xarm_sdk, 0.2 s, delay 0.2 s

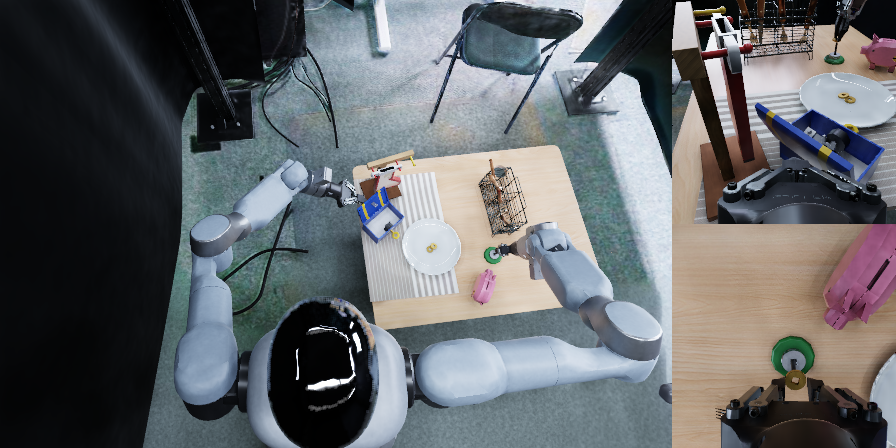R 363 -578 74, 21 2 -98, -8 100 0, 23. L 537 -143 89, -7 -82 -57, -100 9 0, 0. Camera 33 -9 1393, 31 -2 -95, -2 -100 1
right.set_servo_cartesian([363.0, -577.6, 74.3, 179.7, 12.3, -175.2])
right.set_gripper_position(191)
left.set_servo_cartesian([537.4, -142.8, 89.5, -180.0, -55.1, -95.0])
left.set_gripper_position(0)

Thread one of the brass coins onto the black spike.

right.set_servo_cartesian([360.9, -579.8, 65.1, 179.8, 12.1, -175.3])
right.set_gripper_position(84)
left.set_servo_cartesian([537.3, -142.8, 89.4, -180.0, -55.1, -95.0])
